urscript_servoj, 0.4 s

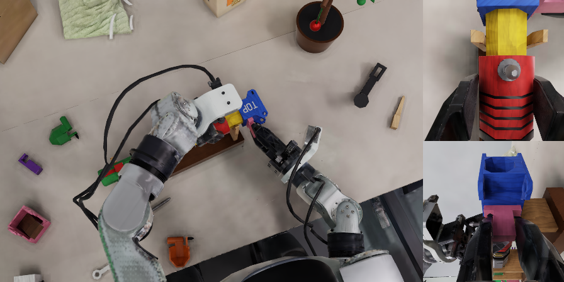R joints 8 3 -18 -8 91 46 2, 305 -105 87, 91 42 0, 0 0 -100, 18. L joints -87 21 -78 36 -43 45 -51, 340 -37 87, 5 -42 -91, -99 -12 0, 41. Camera 66 65 940, 28 -10 -96, -33 -94 0
servoj([0.1348, 0.0452, -0.3117, -0.1432, 1.5810, 0.8065, 0.0399]) # right
rq_move(198) # right
servoj([-1.5113, 0.3714, -1.3559, 0.6332, -0.7497, 0.7894, -0.8928]) # left
rq_move(123) # left

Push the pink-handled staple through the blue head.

servoj([0.1332, 0.0412, -0.3072, -0.1406, 1.5812, 0.8012, 0.0420]) # right
rq_move(210) # right
servoj([-1.4785, 0.3530, -1.3761, 0.6298, -0.7624, 0.8106, -0.9103]) # left
rq_move(254) # left
